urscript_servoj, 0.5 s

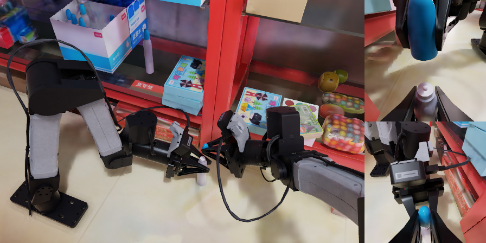R joints 32 76 35 5 -52 -28, 208 -36 163, 2 93 -36, 100 -2 -1, 15. L joints -45 109 24 73 36 9, 210 -30 92, 15 -98 -16, -99 -15 -3, 21. Camera -221 -142 736, 63 25 -74, 38 -93 0
servoj([0.5505, 1.3245, 0.6185, 0.0918, -0.9043, -0.4942]) # right
rq_move(215) # right
servoj([-0.7867, 1.9040, 0.4261, 1.2764, 0.6208, 0.1537]) # left
rq_move(199) # left

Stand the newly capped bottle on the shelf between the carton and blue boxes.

servoj([0.5624, 1.3481, 0.6082, 0.1193, -0.8864, -0.4963]) # right
rq_move(255) # right
servoj([-0.7838, 1.9179, 0.4142, 1.2430, 0.6202, 0.1621]) # left
rq_move(255) # left
